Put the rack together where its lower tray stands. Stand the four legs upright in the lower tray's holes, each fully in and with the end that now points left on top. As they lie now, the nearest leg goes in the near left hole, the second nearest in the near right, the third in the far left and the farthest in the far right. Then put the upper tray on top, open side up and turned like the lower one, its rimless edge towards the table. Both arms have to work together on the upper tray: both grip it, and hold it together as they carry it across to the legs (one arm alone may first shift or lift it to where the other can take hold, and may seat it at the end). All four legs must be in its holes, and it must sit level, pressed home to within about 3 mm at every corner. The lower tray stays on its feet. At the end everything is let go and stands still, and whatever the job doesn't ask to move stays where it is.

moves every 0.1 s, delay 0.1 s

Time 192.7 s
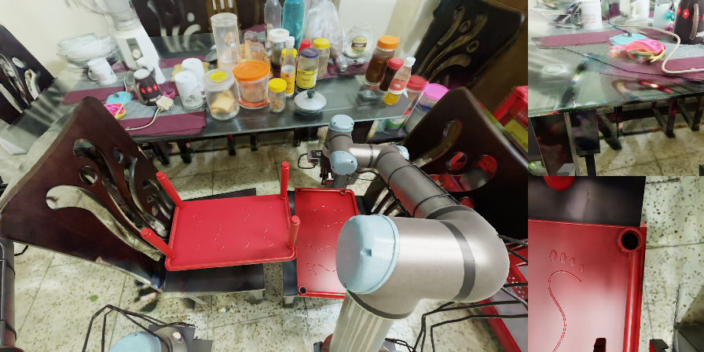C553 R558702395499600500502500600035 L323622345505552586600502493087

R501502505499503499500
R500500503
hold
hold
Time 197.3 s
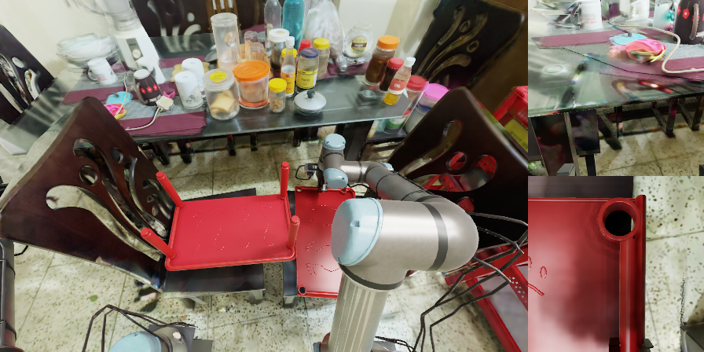C553 R558723397500600502507498600015 L323622345505552586600502493087

R504449498508500500490
R505443497509500500490
R505438497510500499490
R505429495513500499490 L495490497499498499500
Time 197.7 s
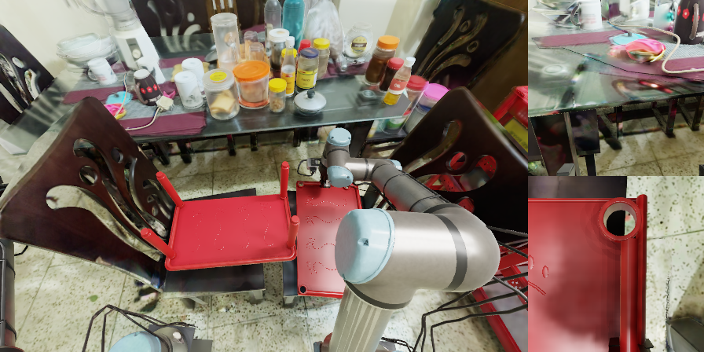C553 R559711396500600509507491599015 L323622345505552586600502493087

R504422493515500499490 L490479494499496497500
R504415491517500499490 L481457487497492494500
R504410490518500499490 L474438481496489492500
R504407489519500499490 L475419475495486489500
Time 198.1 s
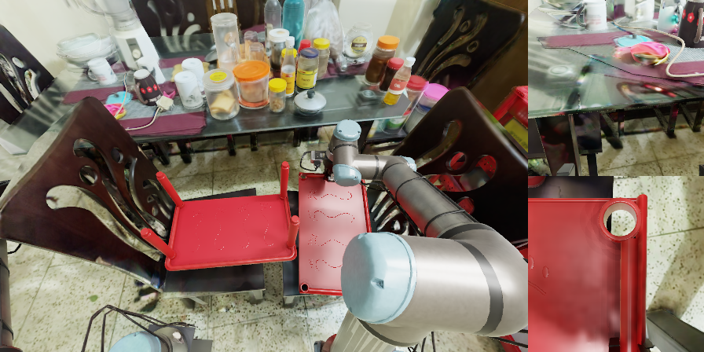C553 R560693395501598520507480598015 L321618344504553585600499496087

R504405489518500499490 L478406470494484487500
R503402491517500499490 L492398468493484485500
R503400492515500499490 L504394467492484483500
R502398494513500499490 L525397472491486482500
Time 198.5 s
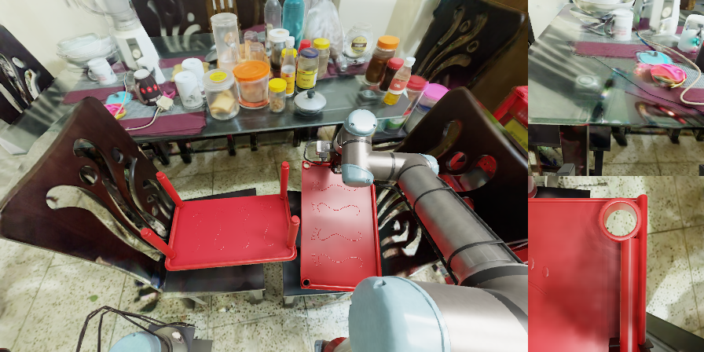C553 R561671392502594535507465594015 L316597338499557582599489509087

R501395496511500499490 L542400477491488480500
R500392498508500499490 L564413488490492479500
R499390499505500499490 L580424498489496479500
R499389500503500500490 L593442510488500480500
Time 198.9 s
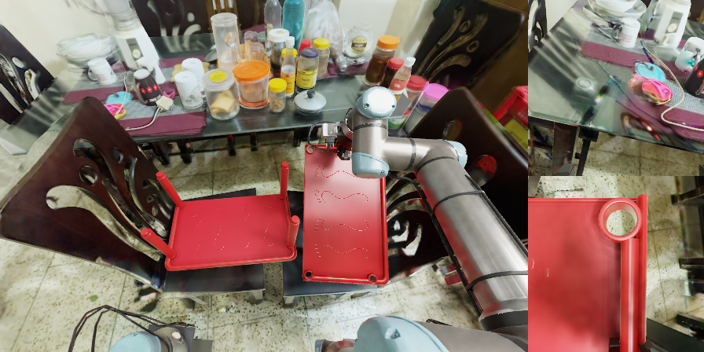C553 R561646391503590543506456590015 L324574333501563578595474520087

R498388501 L601457519487503480500
R498387501 L606474527486507482500
R497387502 L608487533486509483500
R498389502 L608500537486511486493
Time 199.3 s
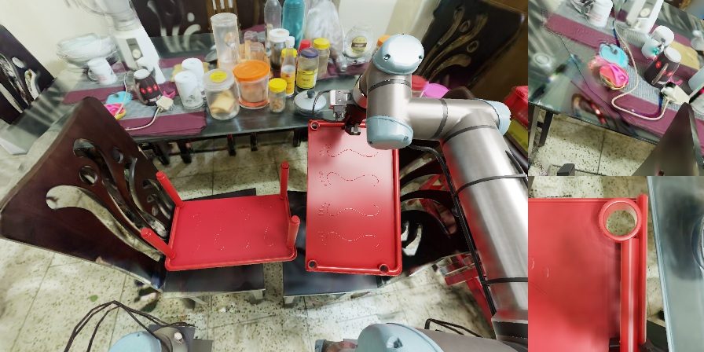C553 R561619392503589545506455589015 L347562337513570570590461522087

R499389502500501500490 L608509539485511487493
R506398498500509500490 L607517539485512489488
R513408493500517500490 L607523538485512491488
R522432488500525500490 L607529536485512492486
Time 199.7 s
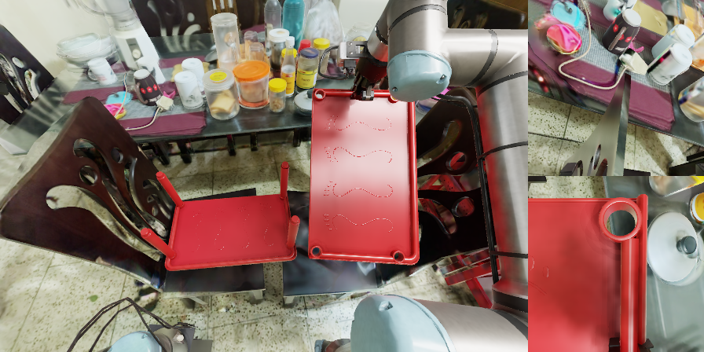C553 R561593392504589546508454589015 L373563346527575560587454519082

R528453484499531500490 L606533534486512494490
R532471481499535500490 L606539530486511495487
R534483480499537500490 L606541526486511496490
R534490478500538500490 L606544522486510497488
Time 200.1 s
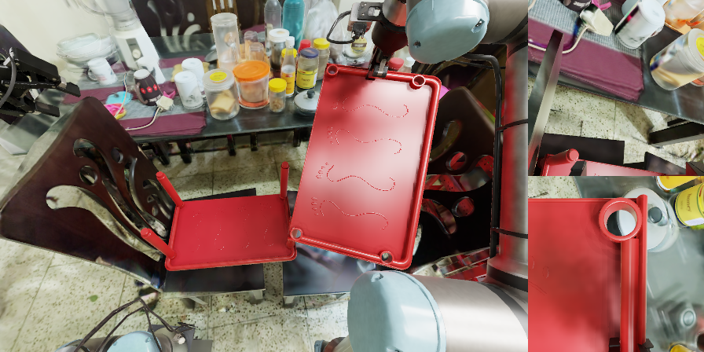C553 R567579389514589543529455584015 L398571354537580547585451516071

R533494476500539499490 L606547518486510498491
R532496472500539499490 L605550512486509499489
R531498469500539499490 L605552508487509500492
R530500464500539500490 L604554502487508501490
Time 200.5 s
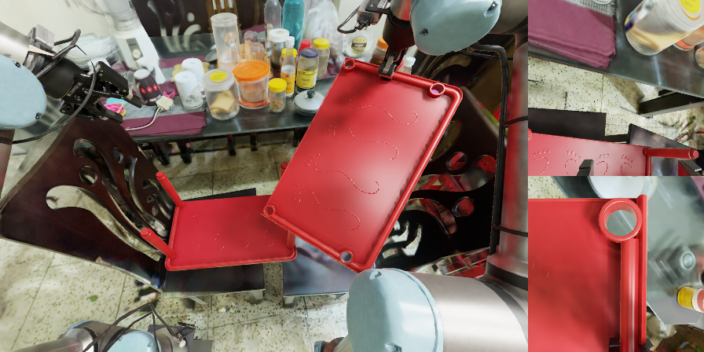C553 R575577383527589536554455571015 L424582359542584534586451515061

R529502461500539500490 L603556497487507502492
R527503455500539500490 L601559491488506503490
R526503451500539500490 L599561486488505504491
R524505450500537499490 L596563481489505505490
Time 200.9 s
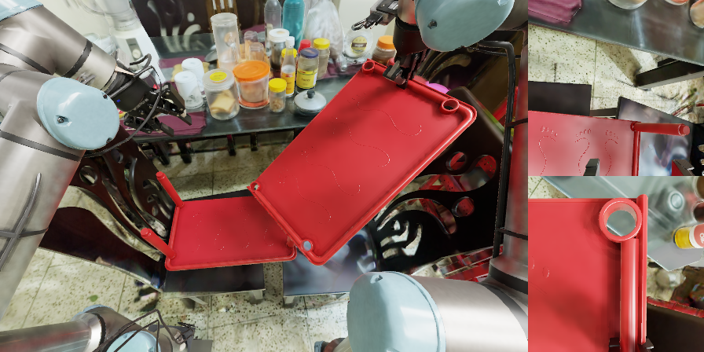C553 R582577374537589526574455550015 L448595359543587523587453514053

R522506451500536499490 L594565477489504506492
R518506457500530499490 L589566472490503506490
R515505464500526500490 L584566469490503506493
R510503475500517500490 L570558471492502506493
